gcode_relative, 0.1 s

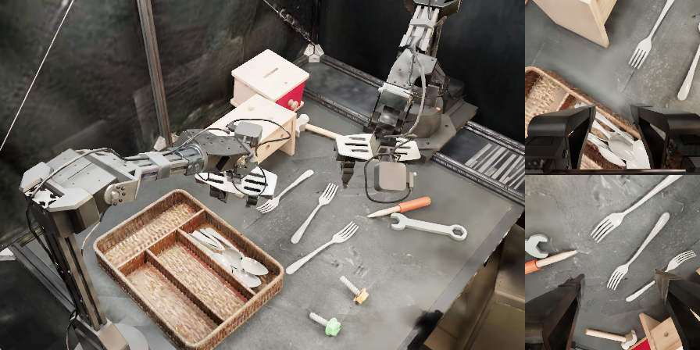R -101 -67 179, 13 6 -99, 68 72 13, 59. L 92 86 114, 26 -29 -92, -86 -50 -9, 36. Camera -464 611 917, 49 -53 -69, -74 -67 0

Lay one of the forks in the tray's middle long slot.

T1 G91 G1 X-6.6 Y-10.6 Z4.5 A-0.2 B0.5 C-1.6 S59.2
T2 G91 G1 X-6.8 Y-11.3 Z-4.6 A0.7 B0.7 C-1.4 S35.9
